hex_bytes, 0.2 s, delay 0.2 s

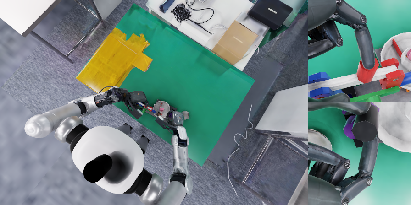R 105 1040 47, -33 91 24, 39 -9 92, 18, tips 69 131 57, 54 126 141, 33 96 74, 11 104 76, -12 113 68. L -70 956 96, 23 86 -46, -97 14 -21, 31, tips 48 -126 90, 4 -136 149, -10 -96 73, -31 -98 75, -50 -97 68. Camera 1117, 1 99 13, 100 -1 0

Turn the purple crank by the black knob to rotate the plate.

7F78057C18008008009A284C7E483780B84081B8008008008008008008008008008067F37EC800800800B07800800800800800800800800800800800800800800800
